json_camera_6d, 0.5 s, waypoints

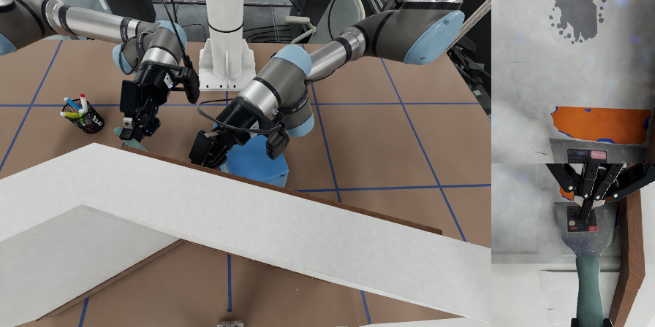R -223 -49 399, -12 90 -42, 5 -42 -91, 26. L -107 28 373, -66 74 -14, -10 -26 -96, 1. Camera 703, 5 -42 -91
{"right": {"position": [-0.223, -0.049, 0.399], "rotation": [0.992, 0.125, -0.004, 0.050, -0.420, -0.906], "gripper": 0.026}, "left": {"position": [-0.107, 0.028, 0.373], "rotation": [0.747, 0.618, -0.246, -0.098, -0.263, -0.960], "gripper": 0.001}}

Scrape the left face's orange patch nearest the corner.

{"right": {"position": [-0.190, -0.040, 0.396], "rotation": [0.992, 0.126, 0.001, 0.053, -0.411, -0.910], "gripper": 0.000}, "left": {"position": [-0.072, 0.037, 0.369], "rotation": [0.748, 0.613, -0.253, -0.100, -0.273, -0.957], "gripper": 0.001}}
